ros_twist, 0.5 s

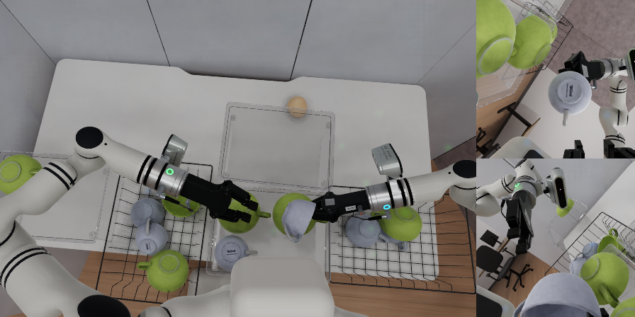R 235 -80 237, -22 91 -35, 68 -11 -73, 7. L 210 49 333, -28 -94 -18, 56 -31 77, 30. Camera 104 59 1032, 29 3 -96, 9 -100 0

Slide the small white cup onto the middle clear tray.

right_twist: {linear: {x: 0.008, y: 0.037, z: 0.012}, angular: {x: 0.15, y: -0.01, z: 0.02}}
right_gripper: {position: 0.000}
left_twist: {linear: {x: -0.001, y: 0.021, z: -0.011}, angular: {x: -0.11, y: -0.07, z: -0.08}}
left_gripper: {position: 0.032}
